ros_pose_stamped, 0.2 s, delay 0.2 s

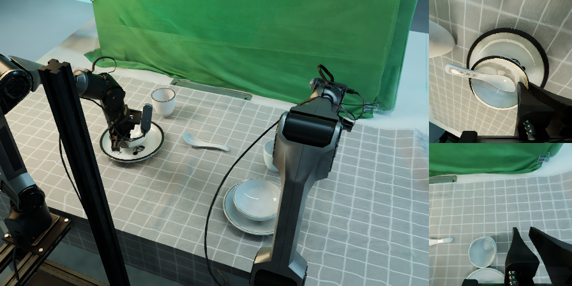R 459 -286 131, 52 4 -86, 0 -100 -4, 27. L 293 219 53, 21 8 -97, -92 -33 -23, 9. Camera -417 -340 838, 69 28 -67, 37 -93 0
right_pose: {position: {x: 0.4591, y: -0.2857, z: 0.1315}, orientation: {x: -0.963, y: 0.007, z: -0.267, w: 0.021}}
right_gripper: {position: 0.0269}
left_pose: {position: {x: 0.2933, y: 0.2190, z: 0.0532}, orientation: {x: -0.812, y: 0.572, z: -0.062, w: 0.096}}
left_gripper: {position: 0.0092}

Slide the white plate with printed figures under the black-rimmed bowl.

right_pose: {position: {x: 0.4587, y: -0.3046, z: 0.1306}, orientation: {x: -0.962, y: 0.010, z: -0.273, w: -0.002}}
right_gripper: {position: 0.0991}
left_pose: {position: {x: 0.2922, y: 0.2179, z: 0.0527}, orientation: {x: -0.811, y: 0.574, z: -0.062, w: 0.095}}
left_gripper: {position: 0.0000}
